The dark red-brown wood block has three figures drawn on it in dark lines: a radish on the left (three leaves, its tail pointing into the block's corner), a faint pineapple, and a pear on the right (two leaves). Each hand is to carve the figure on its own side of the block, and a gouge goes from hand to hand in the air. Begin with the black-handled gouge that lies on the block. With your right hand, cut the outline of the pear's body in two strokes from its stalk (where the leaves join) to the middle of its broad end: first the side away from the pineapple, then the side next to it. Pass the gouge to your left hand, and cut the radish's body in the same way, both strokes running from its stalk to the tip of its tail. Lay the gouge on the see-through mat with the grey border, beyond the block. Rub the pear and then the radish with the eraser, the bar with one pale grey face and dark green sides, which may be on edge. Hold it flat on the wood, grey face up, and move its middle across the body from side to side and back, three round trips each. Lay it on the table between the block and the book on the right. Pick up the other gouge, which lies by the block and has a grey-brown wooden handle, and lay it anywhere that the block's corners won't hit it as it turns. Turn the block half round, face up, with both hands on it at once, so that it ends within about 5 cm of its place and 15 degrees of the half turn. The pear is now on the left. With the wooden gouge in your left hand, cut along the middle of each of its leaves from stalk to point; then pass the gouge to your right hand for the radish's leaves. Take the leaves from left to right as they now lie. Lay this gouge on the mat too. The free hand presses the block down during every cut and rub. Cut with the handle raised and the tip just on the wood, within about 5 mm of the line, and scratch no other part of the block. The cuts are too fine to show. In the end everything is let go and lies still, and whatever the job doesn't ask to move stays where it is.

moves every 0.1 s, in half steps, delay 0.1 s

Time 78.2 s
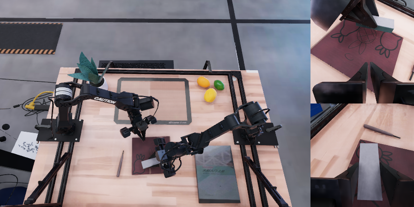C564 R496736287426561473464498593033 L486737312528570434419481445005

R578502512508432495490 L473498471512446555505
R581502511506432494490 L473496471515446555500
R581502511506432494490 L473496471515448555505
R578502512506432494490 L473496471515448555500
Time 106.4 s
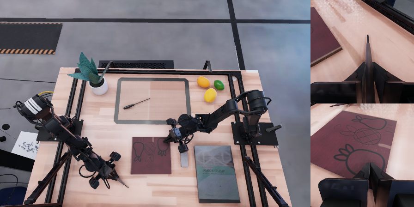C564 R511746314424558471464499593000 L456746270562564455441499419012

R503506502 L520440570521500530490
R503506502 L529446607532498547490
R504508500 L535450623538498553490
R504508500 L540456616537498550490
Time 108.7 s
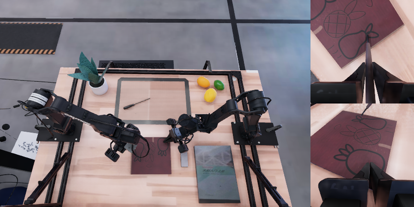C564 R511746314424558471464499593000 L467735304518597486444499417012

R503506502 L500510500
R503506499 L500504500502500504490
R504508500 L500504500505500510490
R503506502 L498500496505500508490
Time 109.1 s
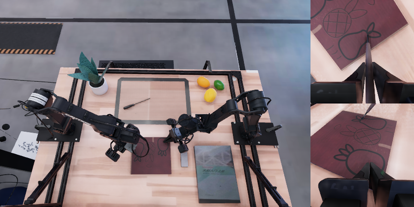C564 R511746314424558471464499593000 L468737304518597486444499417012

R503506502 L495500490
R503506499 L491502487501500503490
R504508500 L490502486
R502506501 L490502486501500503490
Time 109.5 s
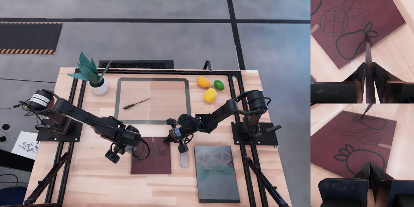C564 R511746314424558471464499593000 L467737302516598488444499417012

R503506499 L490502486
R504506500 L490500489503500502490
R503506502 L490500489
R503506502 L490500489
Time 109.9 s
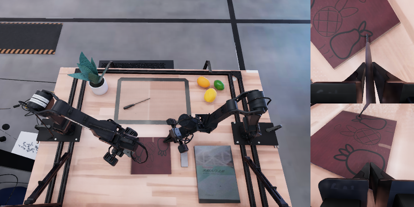C564 R511746314424558471464499593000 L465737300514598490444500417012

R504508500 L490502489501500503490
R503506499 L494494494
R503506499 L497486498
R504508500 L507484507
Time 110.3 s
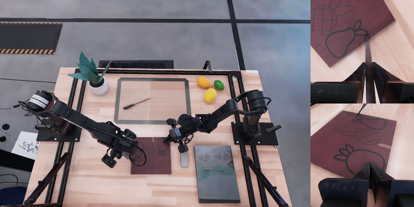C564 R511746314424558471464499593000 L463736298513599490444499417012

R503508502 L515486514498500499490
R504508500 L524494522498500496490
R504508500 L528502527498500496490
R503506502 L520508520
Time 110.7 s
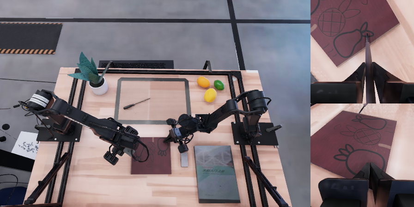C564 R511746314424558471464499593000 L466735302514598490444499417012

R504506500 L511508512498500499490
R504508500 L505508503
R503506499 L502510501
R503506502 L500508500502502504490
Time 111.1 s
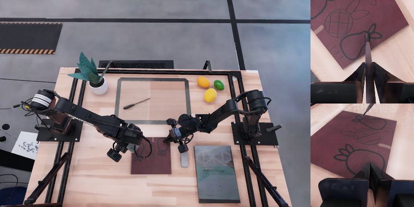C564 R511746314424558471464499593000 L469736304515598489445499417012

R504508500 L499506502505502508490
R504508500 L502502497506500506490
R504506500 L505500489
R503506502 L506500487
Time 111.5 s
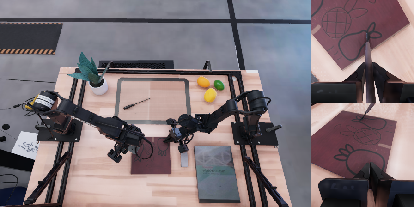C564 R511746314424558471464499593000 L469737303512599491444499417012

R503506499 L506500487501500503490
R503506499 L506500487
R502506501 L505500484
R503508502 L506500487501500503490
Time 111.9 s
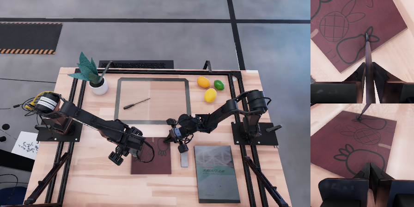C564 R511746314424558471464499593000 L470737301511599492444499417012

R503506502 L506502487
R504506500 L505500489503500502490
R503506499 L505500489
R503506499 L502492494
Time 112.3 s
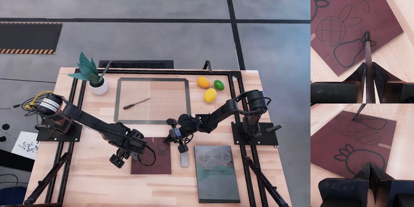C564 R511746314424558471464499593000 L471737298509599493444499417012

R503508502 L499486497
R504508500 L500478500
R504508500 L502474501
R504508500 L500484500
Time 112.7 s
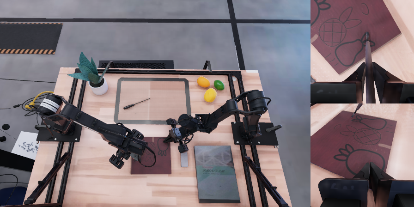C564 R511746314424558471464499593000 L471734298509599494444500417012

R504508500 L500494500
R504508500
R504506500
R504506500
R504508500
R503508502
R504508500
R508486503 L500480500
R512466503 L500460500
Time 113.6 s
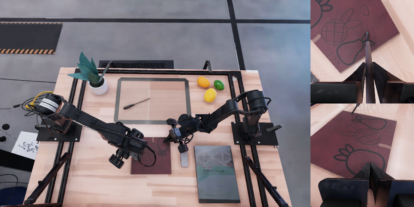C564 R511746314424558471464499593000 L472732298509599493444500417012

R513440506503496502514 L505458503503512488490
R513424506507492507505 L508468505508524477490
R508436503521478523500 L520484510513540461490
R499454502532466535500 L522492514517548454490
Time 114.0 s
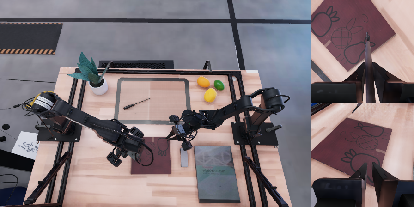C564 R514735315424558471461495592004 L473725298519598494435508425012

R494466501540460542508 L528496516517550451490
R493466500542458546509 L531492515518550450490
R494468501542458546509 L535492513518552450490
R496470500541458543505 L535492513518552450490
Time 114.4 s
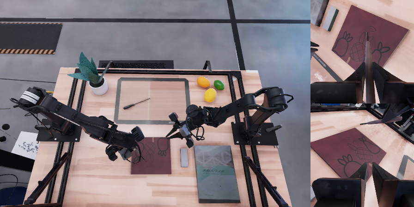C564 R513727315419544462444459572008 L479724301549587492421540454012

R496472500541458543507 L537490512518552450490
R494470498542458546505 L537490509515552450490
R494468498542458546507 L541488507517552451490
R496470500540458545505 L541484507518552450490
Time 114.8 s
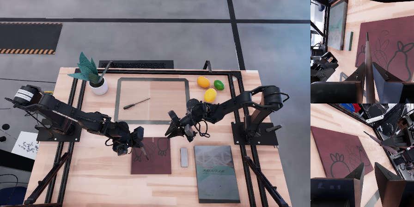C564 R512721314420532449445425538016 L486722302570567477429570488012

R496468500540458545507 L542484505518552450490
R496470500542458546500 L543482504518552450490
R494470501543458544507 L543480499518552450490
R496472500541458543500 L542478498517552451490
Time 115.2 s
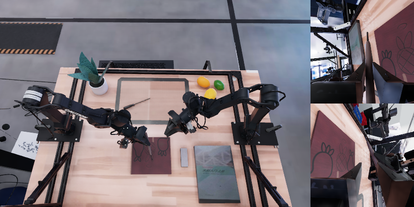C564 R512715314429525434467406500024 L494718302578544455459589517012

R496476500535464539505 L537478498515544458490
R497480501529470533500 L531480496514538464490
R497484501519480522500 L522486495509526475490
R497490501514486516500 L514490497505518482490
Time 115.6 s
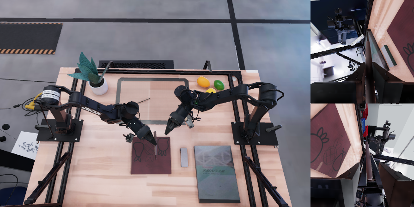C564 R511711313440525424494404473029 L501714302571528436492594532012

R500496500507492507500 L507496497503508492490
hold
hold
hold
